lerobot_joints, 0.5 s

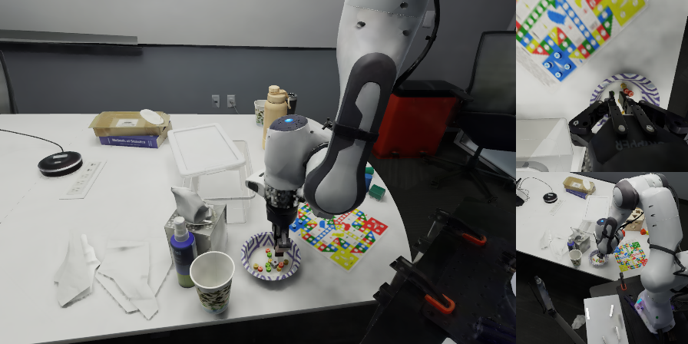R joints 7 48 4 -127 -28 173 -14, 460 128 34, -3 -1 -100, -77 63 1, 18. Camera 167 515 590, 58 -59 -56, -70 -72 4
{"j1.pos": 6.7, "j2.pos": 47.7, "j3.pos": 3.9, "j4.pos": -127.2, "j5.pos": -28.1, "j6.pos": 172.6, "j7.pos": -14.5, "grip.pos": 20}

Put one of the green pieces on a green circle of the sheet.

{"j1.pos": 7.0, "j2.pos": 48.0, "j3.pos": 3.4, "j4.pos": -126.9, "j5.pos": -29.0, "j6.pos": 174.6, "j7.pos": -14.8, "grip.pos": 21}
